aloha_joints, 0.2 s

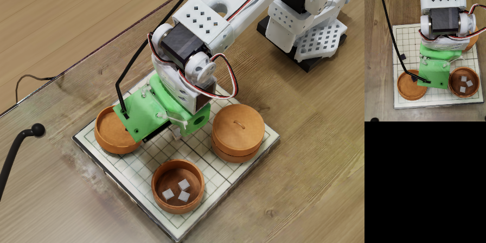R joints -2 19 -6 78 -99, 224 2 50, 0 0 -100, 16 99 0, 23. Camera 396 202 567, -30 -34 -89, -75 66 0
[-0.043, 0.334, -0.113, 1.358, -1.726, 0.20]

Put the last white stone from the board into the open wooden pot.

[-0.042, 0.363, -0.093, 1.304, -1.731, 0.21]
